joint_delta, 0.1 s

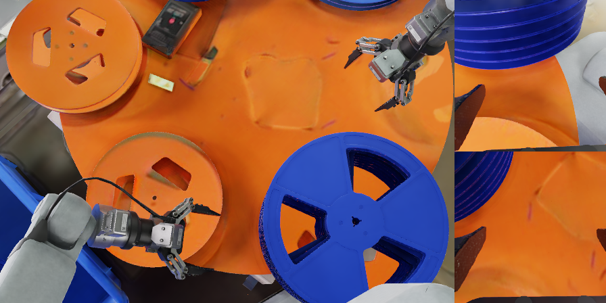R joints -128 -18 59 88 34 17 -51, 381 -349 147, 2 46 -89, 99 11 8, 100. L joints 17 -46 53 -81 -29 -22 69, 257 31 91, -48 -72 -50, -83 56 0, 100. Camera 178 54 1206, 20 -11 -97, -48 -88 0

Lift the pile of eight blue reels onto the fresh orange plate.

R556663485487462544435500 L498469502526506504494501
